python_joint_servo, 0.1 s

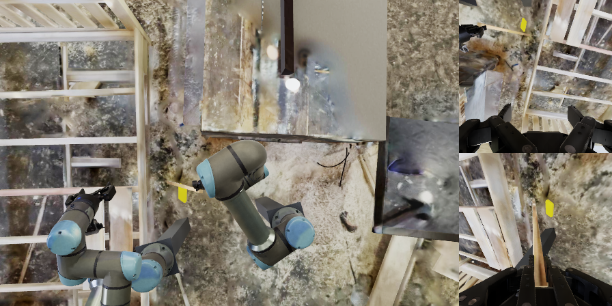R joints 107 -32 135 -189 -58 -149, 251 62 -217, -22 48 -85, -30 -86 -40, 18. L joints 71 -128 126 -111 -82 -15, 362 361 317, 41 1 -91, 3 100 2, 88. Camera 293 -75 1390, 6 -4 -100, -26 -97 2
right.servo_j([1.874, -0.554, 2.360, -3.302, -1.019, -2.592])
right.gripper.move(0.018)
left.servo_j([1.246, -2.237, 2.198, -1.940, -1.437, -0.257])
left.gripper.move(0.088)

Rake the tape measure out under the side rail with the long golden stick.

right.servo_j([1.750, -0.652, 2.500, -3.516, -0.934, -2.467])
right.gripper.move(0.000)
left.servo_j([1.230, -2.191, 2.353, -2.064, -1.459, -0.255])
